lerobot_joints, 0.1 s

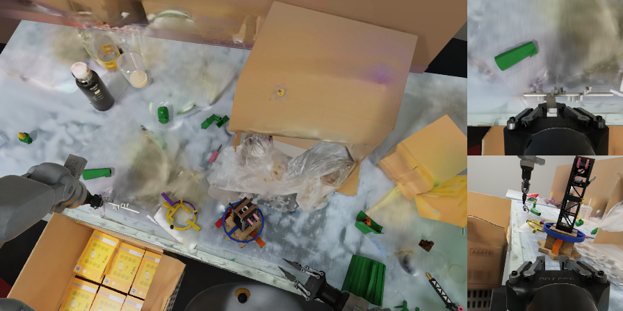R joints -117 54 25 105 -1 37 -25, 213 -109 59, 59 78 -19, 80 -55 23, 23. L joints -60 -42 152 -95 -115 28 7, 412 433 69, 8 -2 -100, -33 -94 0, 16. Camera 151 36 1158, 34 -1 -94, -4 -100 0
{"right_j1.pos": -116.9, "right_j2.pos": 54.4, "right_j3.pos": 25.1, "right_j4.pos": 105.4, "right_j5.pos": -0.5, "right_j6.pos": 36.5, "right_j7.pos": -24.7, "right_grip.pos": 23, "left_j1.pos": -59.5, "left_j2.pos": -42.0, "left_j3.pos": 151.7, "left_j4.pos": -95.0, "left_j5.pos": -114.7, "left_j6.pos": 28.2, "left_j7.pos": 6.9, "left_grip.pos": 16}

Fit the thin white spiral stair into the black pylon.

{"right_j1.pos": -116.9, "right_j2.pos": 54.4, "right_j3.pos": 25.1, "right_j4.pos": 105.4, "right_j5.pos": -0.5, "right_j6.pos": 36.5, "right_j7.pos": -24.7, "right_grip.pos": 23, "left_j1.pos": -62.6, "left_j2.pos": -41.9, "left_j3.pos": 153.0, "left_j4.pos": -96.3, "left_j5.pos": -114.5, "left_j6.pos": 29.4, "left_j7.pos": 7.3, "left_grip.pos": 0}
